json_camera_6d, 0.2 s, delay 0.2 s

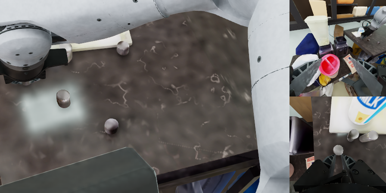R -214 -29 800, -20 30 93, 96 -15 25, 13. L -517 161 401, -6 -36 93, 99 9 10, 83. Camera 692, 13 -55 -82
{"right": {"position": [-0.214, -0.029, 0.800], "rotation": [-0.213, -0.943, 0.257, 0.957, -0.149, 0.248], "gripper": 0.013}, "left": {"position": [-0.517, 0.161, 0.401], "rotation": [0.124, -0.929, -0.348, 0.991, 0.095, 0.100], "gripper": 0.083}}

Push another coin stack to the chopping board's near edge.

{"right": {"position": [-0.222, -0.050, 0.814], "rotation": [-0.213, -0.943, 0.256, 0.957, -0.148, 0.251], "gripper": 0.012}, "left": {"position": [-0.517, 0.161, 0.401], "rotation": [0.124, -0.929, -0.348, 0.991, 0.095, 0.100], "gripper": 0.083}}
